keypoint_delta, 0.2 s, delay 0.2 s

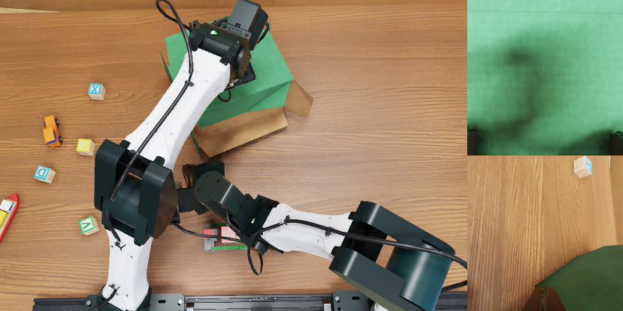R -107 783 242, -60 50 63, 1 -78 63, 0. L -40 721 423, -14 91 39, 92 -2 39, 77. Camera 882, -1 94 33, 100 1 0

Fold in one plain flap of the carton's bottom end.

R473515525503495507505495506 L499513501506505495497503493
